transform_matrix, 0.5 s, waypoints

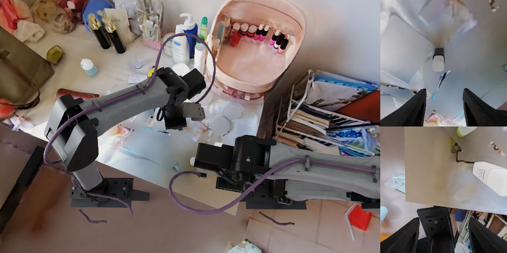R 41 -114 157, 0 0 -100, 99 -16 0, 54. L 225 50 102, -2 3 -100, -99 -17 1, 41. Camera -39 -5 796, 33 0 -94, 1 -100 0
right matrix: 0.156 0.988 0.004 0.041 0.988 -0.156 0.002 -0.114 0.003 0.004 -1.000 0.157; gripper: 0.054
left matrix: 0.166 -0.986 -0.016 0.225 -0.986 -0.167 0.026 0.050 -0.029 0.011 -1.000 0.102; gripper: 0.041

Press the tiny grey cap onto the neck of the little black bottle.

right matrix: 0.155 0.988 0.003 0.041 0.988 -0.155 0.003 -0.114 0.004 0.003 -1.000 0.157; gripper: 0.055
left matrix: 0.166 -0.986 -0.006 0.225 -0.986 -0.167 0.007 0.048 -0.008 0.005 -1.000 0.110; gripper: 0.042
